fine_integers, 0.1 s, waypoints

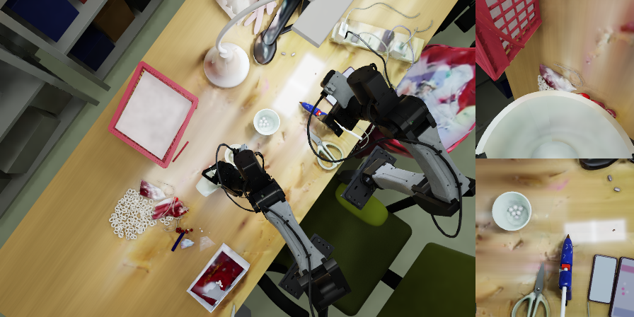R 273 -221 315, 46 1 -89, 1 -100 0, 98. L 417 117 145, 67 38 -63, -69 0 -73, 66. Camera 362 69 1254, 3 -4 -100, -81 -58 0
27259,-22130,31534,-30443,-92,-7488,9820,41679,11736,14472,-17461,14759,-3753,6612

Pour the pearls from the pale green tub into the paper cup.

27259,-22129,31542,-30442,-90,-7493,9820,40733,14375,14212,-21737,12200,-7005,6486
